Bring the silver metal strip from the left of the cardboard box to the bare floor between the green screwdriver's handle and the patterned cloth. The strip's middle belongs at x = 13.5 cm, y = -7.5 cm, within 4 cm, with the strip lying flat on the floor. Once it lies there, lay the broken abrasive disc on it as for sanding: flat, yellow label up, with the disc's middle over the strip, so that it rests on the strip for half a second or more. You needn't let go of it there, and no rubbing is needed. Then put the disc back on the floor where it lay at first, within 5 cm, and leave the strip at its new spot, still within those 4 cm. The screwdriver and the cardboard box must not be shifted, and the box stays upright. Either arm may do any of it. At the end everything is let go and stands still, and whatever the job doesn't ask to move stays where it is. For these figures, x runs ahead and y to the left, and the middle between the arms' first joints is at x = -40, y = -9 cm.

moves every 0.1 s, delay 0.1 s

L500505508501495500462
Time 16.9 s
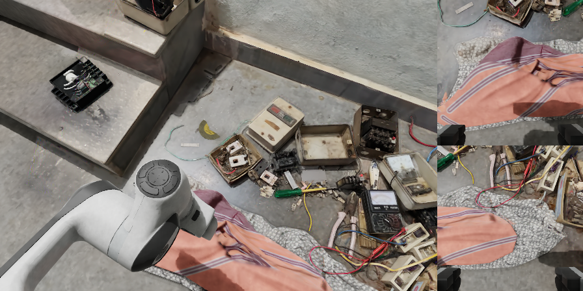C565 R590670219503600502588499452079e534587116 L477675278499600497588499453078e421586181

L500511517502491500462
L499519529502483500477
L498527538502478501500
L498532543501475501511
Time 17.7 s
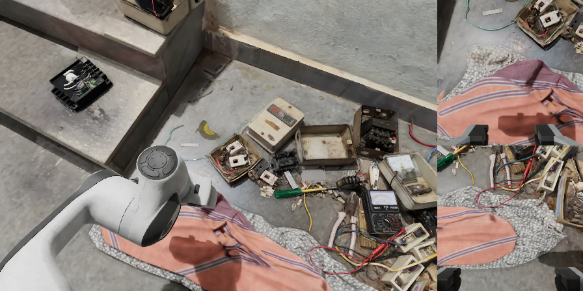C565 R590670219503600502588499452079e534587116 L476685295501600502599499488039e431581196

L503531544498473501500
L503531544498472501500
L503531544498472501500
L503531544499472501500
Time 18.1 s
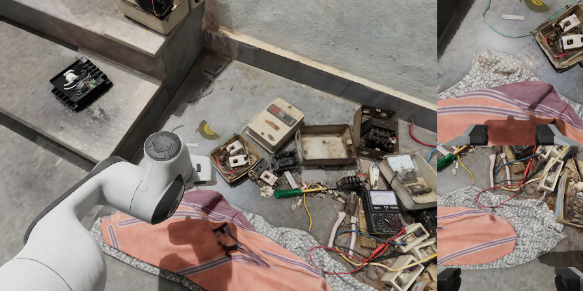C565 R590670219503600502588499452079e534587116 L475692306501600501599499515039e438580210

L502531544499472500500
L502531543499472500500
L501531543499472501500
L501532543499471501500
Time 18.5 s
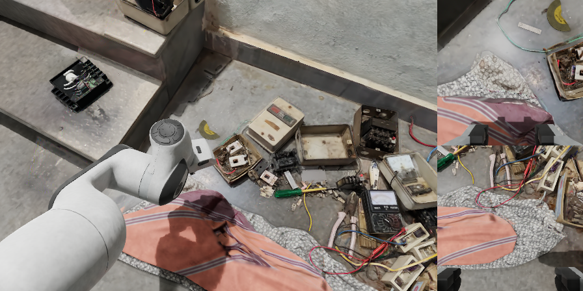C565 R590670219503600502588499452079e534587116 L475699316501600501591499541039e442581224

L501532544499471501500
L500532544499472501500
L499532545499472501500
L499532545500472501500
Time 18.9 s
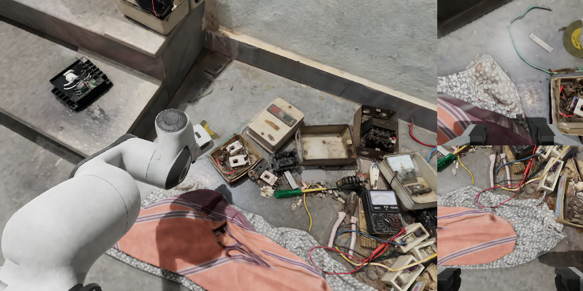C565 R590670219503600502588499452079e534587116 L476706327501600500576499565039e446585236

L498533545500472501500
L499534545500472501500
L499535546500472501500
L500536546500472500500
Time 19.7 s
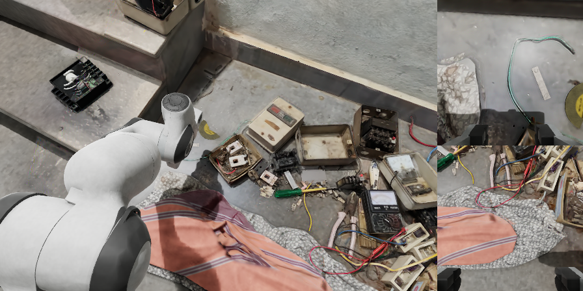C565 R590670219503600502588499452079e534587116 L474721349500600500531500595039e452598258

L504542537500476500500
L503537531500480500500
L503533525501485500500
L503528521501489500500
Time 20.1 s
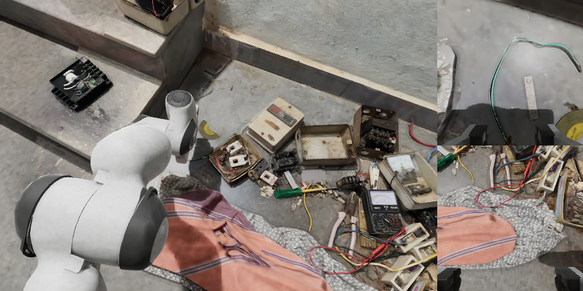C565 R590670219503600502588499452079e534587116 L474731357500600499511501599039e455606266

L503524517501493500500
L502521514501494500500
L502518512501495500500
L501517511501496500500
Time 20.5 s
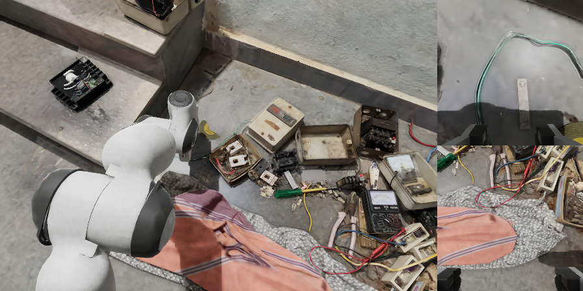C565 R590670219503600502588499452079e534587116 L474736360500600500506500600039e456611270

L501516510501496500500
L501516510501496500500
L501516509501496500500
L501513507501497500500
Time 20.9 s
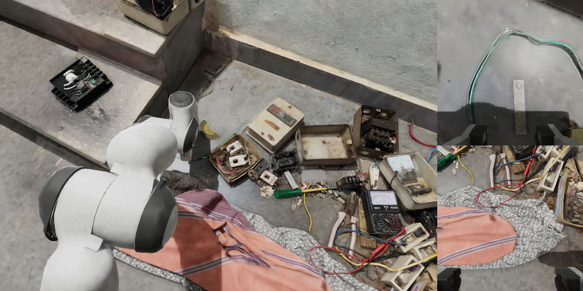C565 R590670219503600502588499452079e534587116 L474738361500600500504500600039e457613272

L501511506
L501508505
L501507505
L501506504
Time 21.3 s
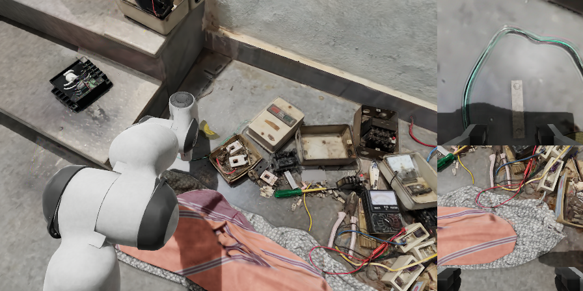C565 R590670219503600502588499452079e534587116 L474739362500600500504500600039e457615273

L501506504
L501506503
L501505502
L501503501
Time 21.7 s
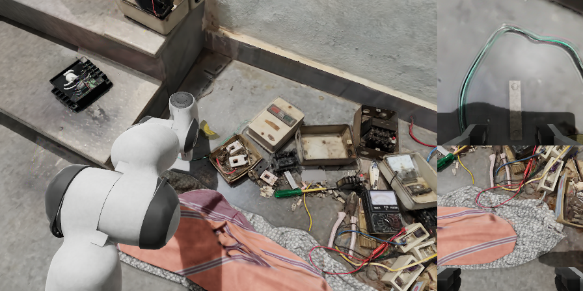C565 R590670219503600502588499452079e534587116 L474741363500600500502500600039e458615273

hold
hold
hold
hold
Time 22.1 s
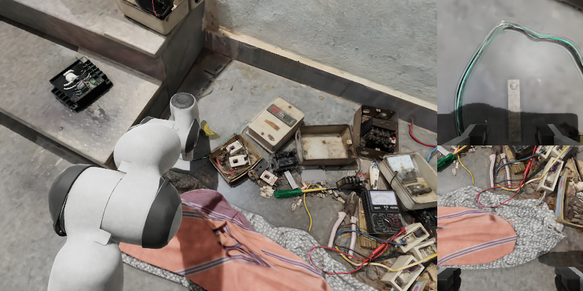C565 R590670219503600502588499452079e534587116 L475741363500600501502499600039e458616273

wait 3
L499502499
L499505500
L499505500
L498508500500499500500
L498510501
L498509502
L498510502
L498510503
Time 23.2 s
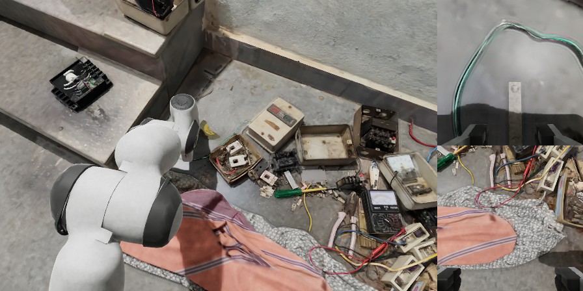C565 R590670219503600502588499452079e534587116 L474743363500600500501500600039e459617274

L499509503500499500500
L499510504
L498510505
L499509505
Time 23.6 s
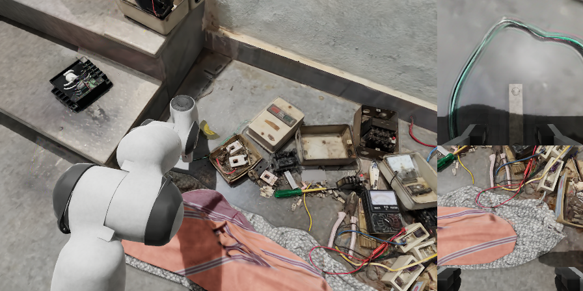C565 R590670219503600502588499452079e534587116 L474745363500600500501500600039e459618275

L499510504
L499511503
L499511503
L499511503
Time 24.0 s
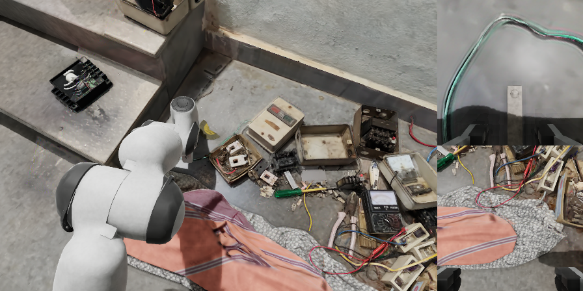C565 R590670219503600502588499452079e534587116 L474747363499600500501500600039e459620276

L500510503
L500510503
L500509503
L500510503
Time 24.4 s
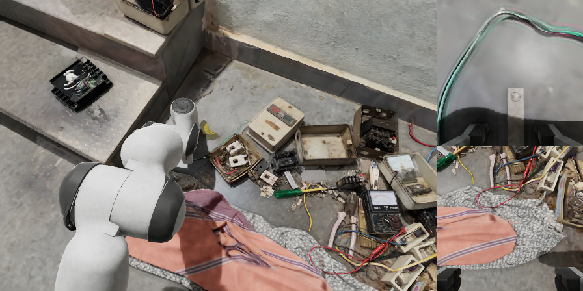C565 R590670219503600502588499452079e534587116 L473749363499600500500500600039e459621276

L500510503
L500510503
L500500500
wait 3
L500500500500500500495
L500502500500499499495
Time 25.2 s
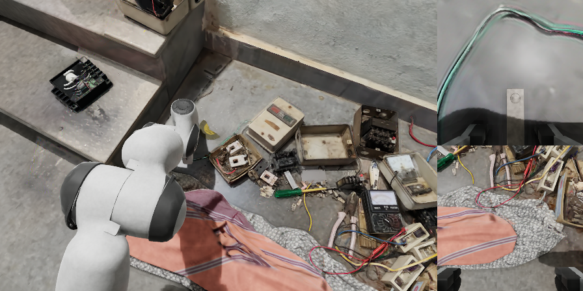C565 R590670219503600502588499452079e534587116 L473750363499600500500500600033e459622277

L500503500500499499493
L500503500500500499493
L500503500500500499493
L500503499500500500493
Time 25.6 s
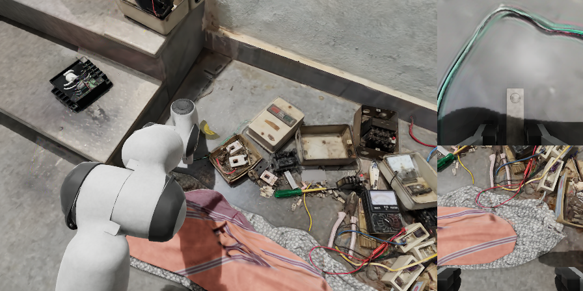C565 R590670219503600502588499452079e534587116 L473750363500600500500500600020e459622277

L500503499500500500493
L500503499500500500493
L500503499500500500495
L500503499500500500495
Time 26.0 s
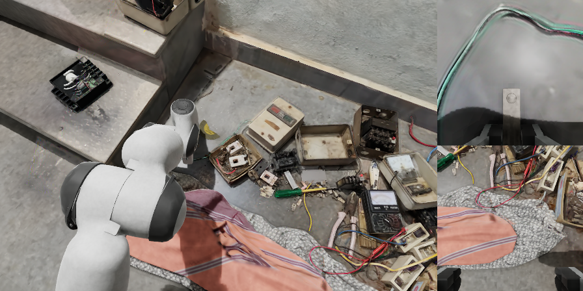C565 R590670219503600502588499452079e534587116 L473750363500600501500499600014e459622277

L500504499500500500495
L500504499500500500506
L500500500
hold
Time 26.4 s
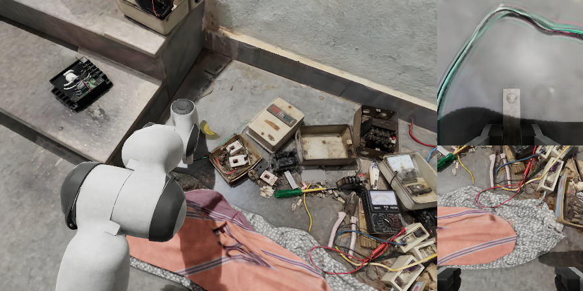C565 R590670219503600502588499452079e534587116 L473750363500600501500499600013e459621276

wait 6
L500490500
L500480500
L502458498500502500500
L505437496500504500500
L514436485499506500500
L522442472498507501500
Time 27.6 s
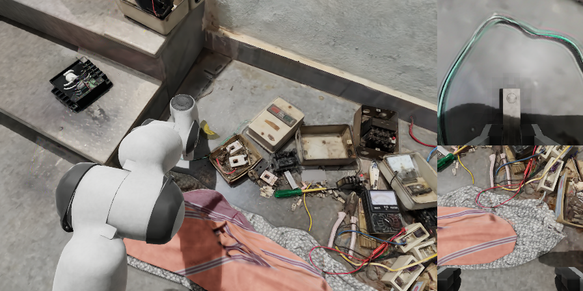C565 R590670219503600502588499452079e534587116 L475740366501600503500497600013e459617274

L526455463497508502500
L530472456497508502500
L531483454497508503500
L531490454497507503500
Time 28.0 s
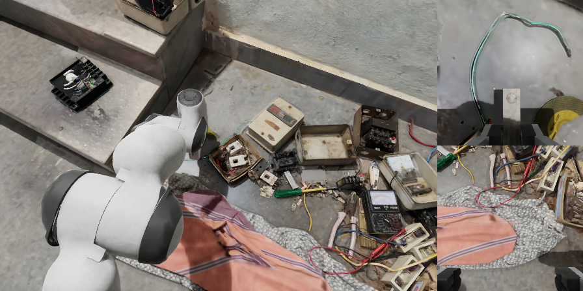C565 R590670219503600502588499452079e534587116 L486731358502600502508497600014e461609267

L532492456498507503500
L533492458499507502500
L533492460500507502500
L532491461500507502500
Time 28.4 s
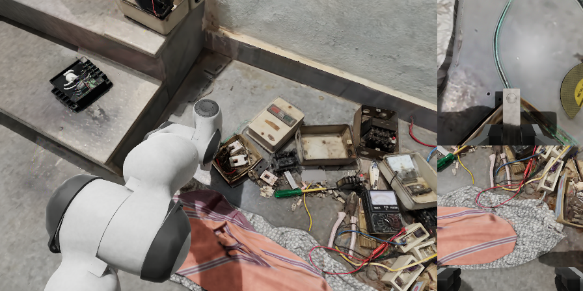C565 R590670219503600502588499452079e534587116 L497732348502600500514500599014e465607263

L532491461501507502500
L532491462501507502500
L532491461501507502500
L532491461501508502500
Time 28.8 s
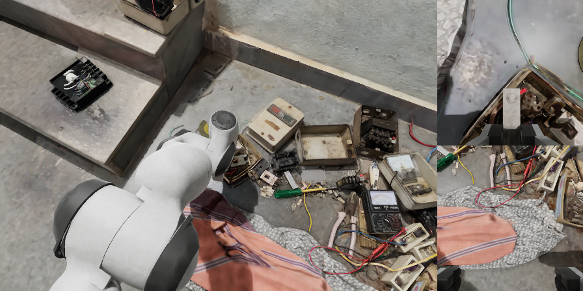C565 R590670219503600502588499452079e534587116 L509732338502600500521500598014e469605259

L531492462501508502500
L531492463501507502500
L531492463501507502500
L531492464501507502500
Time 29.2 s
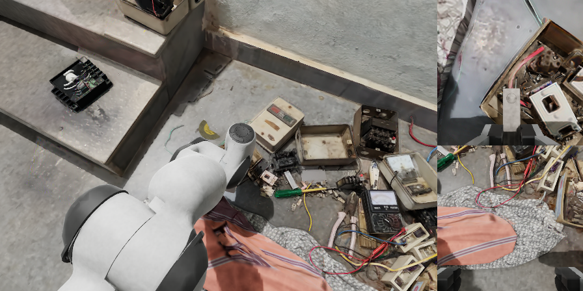C565 R590670219503600502588499452079e534587116 L521732329501600500528500596014e472604255

L531492464501507502500
L531492464501507502500
L530492465501507501500
L530493465501507501500
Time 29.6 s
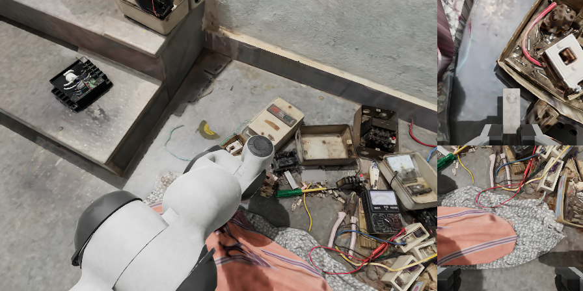C565 R590670219503600502588499452079e534587116 L532732319501600499534500594014e476604252

L530493465502507502500
L531493466502507502500
L532494466502507502500
L533495467501507502500
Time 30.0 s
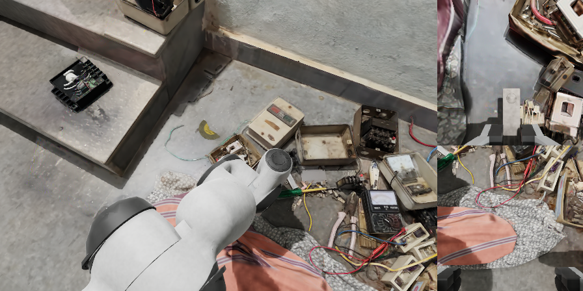C565 R590670219503600502588499452079e534587116 L543732309501600499540500591014e480604248

L533495470501506502500
L532505474502506502500
L530515477502506502500
L527524481501506502500
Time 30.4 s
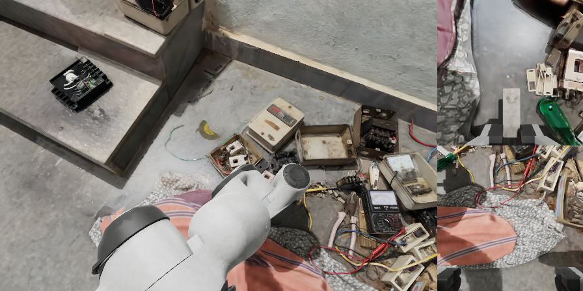C565 R590670219503600502588499452079e534587116 L553733299502600499546500589014e484605245

L519521489501504502500
L512524496501503502500
L507523502
L505521504
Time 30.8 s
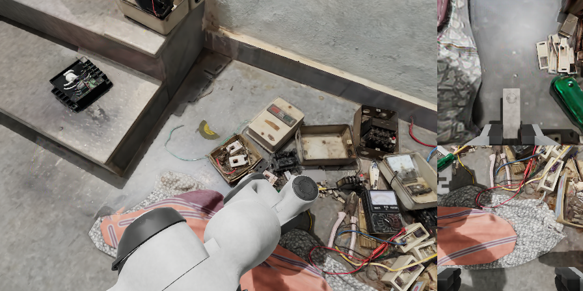C565 R590670219503600502588499452079e534587116 L557740295501600499548501588014e488609246

L504520504
L504516503
L504513503
L504509503
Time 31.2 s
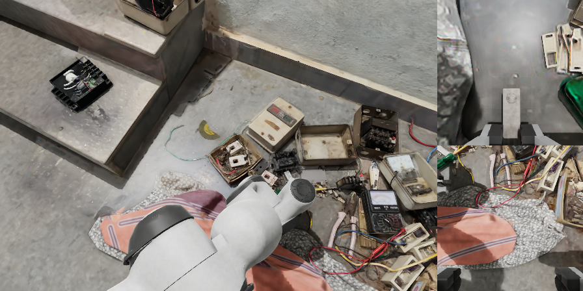C565 R590670219503600502588499452079e534587116 L557746295501600499548501588014e490613247

L504508503
L504507502
L504506502
L504505502
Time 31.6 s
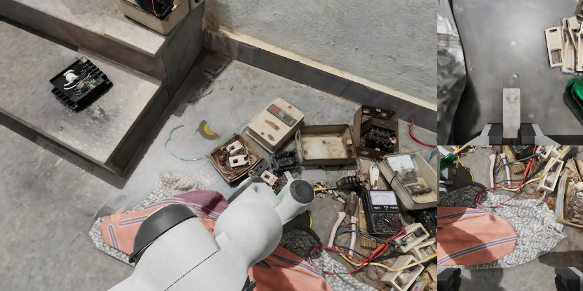C565 R590670219503600502588499452079e534587116 L558748295501600499548501588014e491615248

L503504502
L503503502
L503502502
L503501502
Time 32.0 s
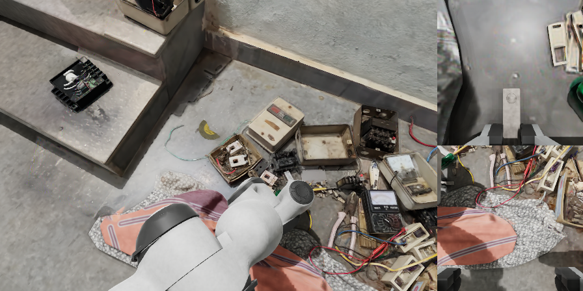C565 R590670219503600502588499452079e534587116 L558750295501600499548501588014e492616248

L503500502
L503499502
L503499502
L502499502
L501500502
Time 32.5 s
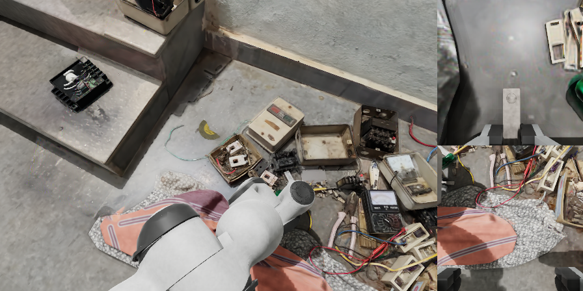C565 R590670219503600502588499452079e534587116 L559749295501600499549500587014e492616248

L499500502
L498500502
L498500501
hold
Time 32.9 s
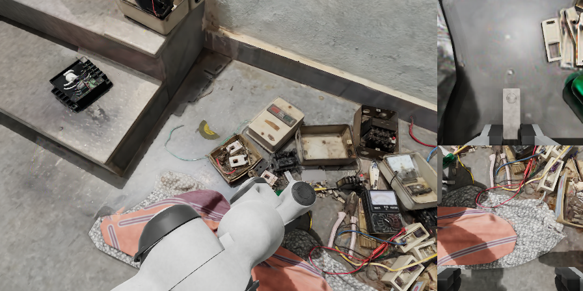C565 R590670219503600502588499452079e534587116 L559750296500600500549499587014e493616248

hold
hold
hold
L499499499500500500540
L499499499500500500540
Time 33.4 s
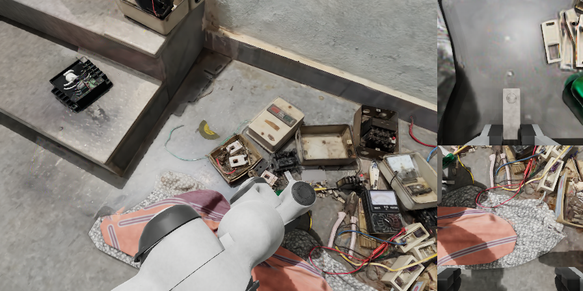C565 R590670219503600502588499452079e534587116 L559750296500600501549500587024e493616248

L499499500500500500540
L499499500500500500523
L499499500500500500509
hold
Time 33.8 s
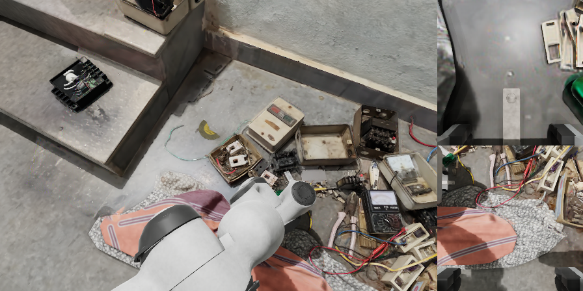C565 R590670219503600502588499452079e534587116 L559750296500600501549500587068e493616248

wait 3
L500489499
L500479499
L495459504
L491441509500502500500
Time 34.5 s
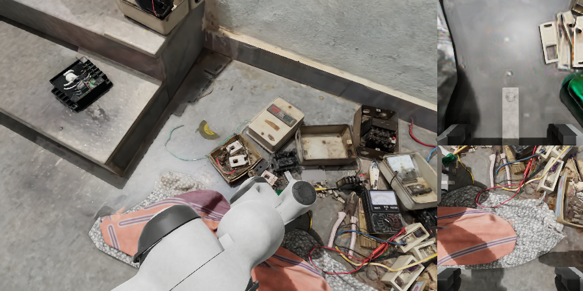C565 R590670219503600502588499452079e534587116 L559747296500600501549500587068e491614247

L480445518500503500500
L470455524500505500500
L462470527499506500500
L458485530499506500500
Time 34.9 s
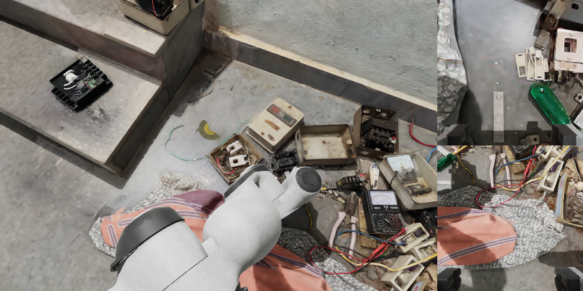C565 R590670219503600502588499452079e534587116 L555732304500600502551499586068e486608246

L459494531499507500500
L461497531499507499500
L463498531499508499500
L464497531499508499500
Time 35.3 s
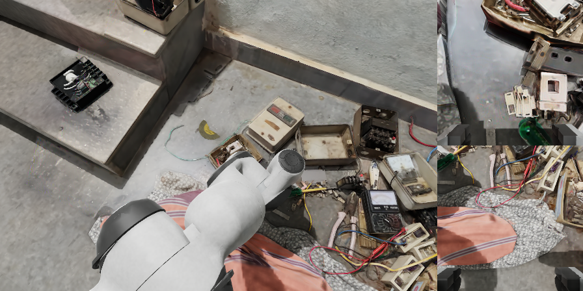C565 R590670219503600502588499452079e534587116 L544731315499600502555499584068e481606250

L465497531499508499500
L465496532499508499500
L466496534499508499500
L468496535499508499500
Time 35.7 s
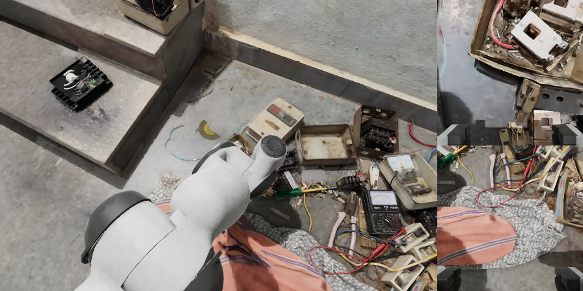C565 R590670219503600502588499452079e534587116 L533731325499600502559499580068e477606254

L469496537499508499500
L470497537499508499500
L471499538499508499500
L471501539498507499500
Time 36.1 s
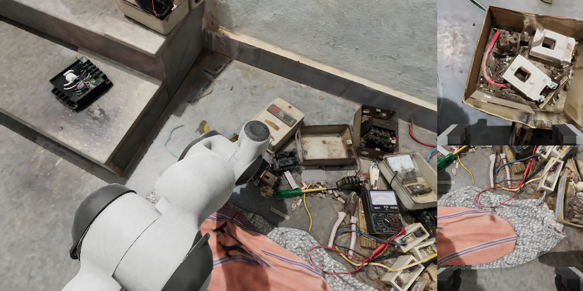C565 R590670219503600502588499452079e534587116 L522729337499600502564500577068e472606258

L471503540498507499500
L472504541499508498500
L472504541499508498500
L472504541499508498500
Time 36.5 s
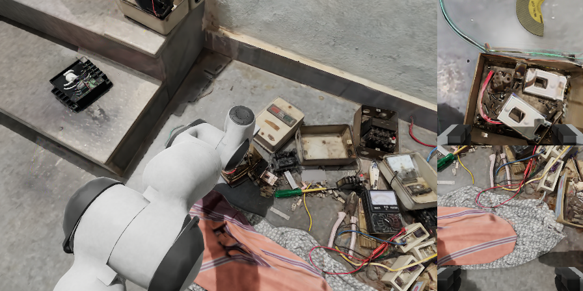C565 R590670219503600502588499452079e534587116 L513728346498600502568500573068e469608262

L473504541499507498500
L473504541499507498500
L473504542499507498500
L473505542498507498500
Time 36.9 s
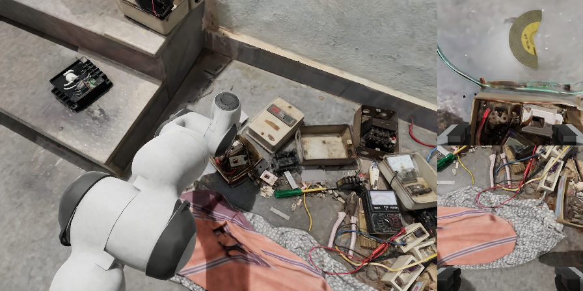C565 R590670219503600502588499452079e534587116 L503728357498600502572500570068e465611267

L473506543498507498500
L473508543499507498500
L473510543499507498500
L483510532499506497500
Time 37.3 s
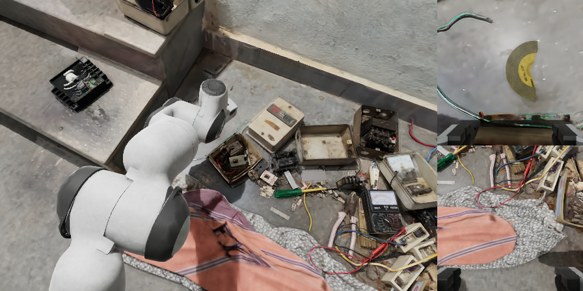C565 R590670219503600502588499452079e534587116 L493728369498600501575501566068e462616272

L488518525499505497500
L494524520499504497500
L496527517499504497500
L497527516499504497500
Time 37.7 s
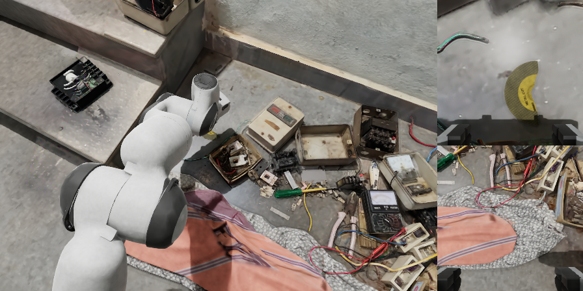C565 R590670219503600502588499452079e534587116 L489732373497600501577502564068e461620275

L497523515499503497500
L497519514500503497500
L499513512500503496500
L500511509500502496500
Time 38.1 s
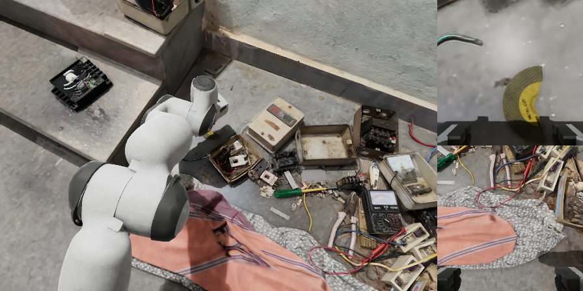C565 R590670219503600502588499452079e534587116 L488738376497600500578502563068e461625278

L502511508500502496500
L502512506500502496500
L503514506500502496500
L503514506500502496500
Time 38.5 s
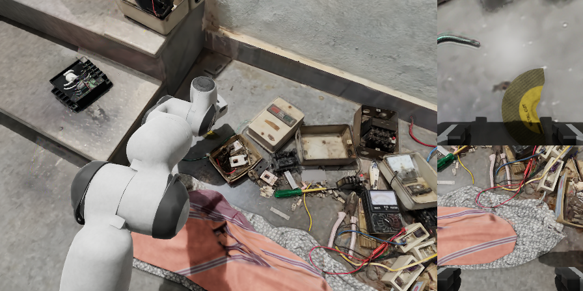C565 R590670219503600502588499452079e534587116 L487740376497600500578503562068e461627279

L503511506501501496500
L503508506501501496500
L503505507501501496500
L503504507501501496500
